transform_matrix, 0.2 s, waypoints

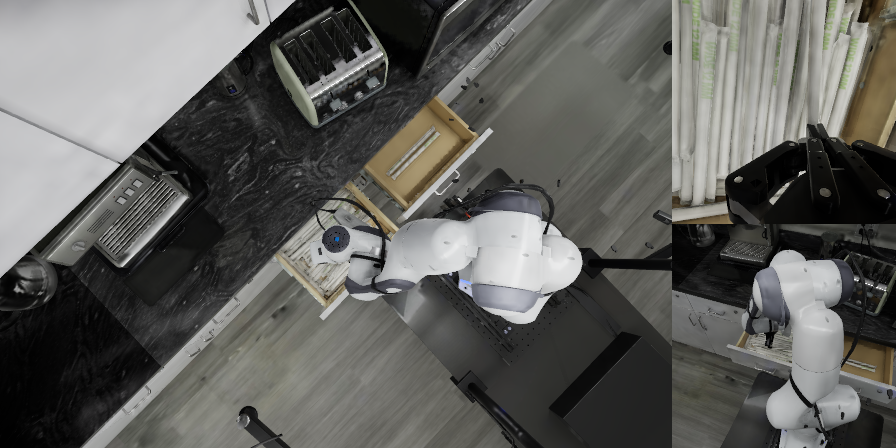R 333 283 -80, -14 1 -99, -97 -19 14, 4. Camera 342 318 1239, 7 -6 -100, -70 -72 0
matrix: 0.182 -0.973 -0.142 0.333 -0.983 -0.185 0.010 0.283 -0.036 0.138 -0.990 -0.080; gripper: 0.004

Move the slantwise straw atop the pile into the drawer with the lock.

matrix: 0.118 -0.988 -0.099 0.345 -0.993 -0.119 0.002 0.274 -0.014 0.098 -0.995 -0.032; gripper: 0.000
